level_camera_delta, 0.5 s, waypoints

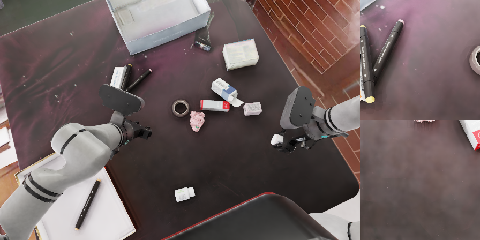R 281 685 137, -22 98 -2, 41 11 91, 33. L -126 685 178, 15 93 34, 91 0 -42, 33. Camera 751, -1 96 28, 100 1 0

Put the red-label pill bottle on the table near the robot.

R508536492499501501467 L556510528501491499494
